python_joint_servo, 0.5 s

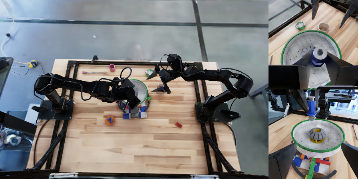R joints -37 84 41 9 -53 -29, 110 -92 185, -32 89 -34, 94 34 2, 78. L joints -4 99 85 -41 -32 -37, 53 17 217, 49 -52 -70, -73 -68 -1, 22. Camera -314 6 1024, 42 0 -91, 1 -100 1
right.servo_j([-0.650, 1.459, 0.716, 0.162, -0.920, -0.500])
right.gripper.move(0.078)
left.servo_j([-0.073, 1.731, 1.480, -0.712, -0.566, -0.647])
left.gripper.move(0.022)

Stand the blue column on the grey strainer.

right.gripper.move(0.079)
left.servo_j([-0.034, 1.815, 1.566, -0.763, -0.617, -0.740])
left.gripper.move(0.000)
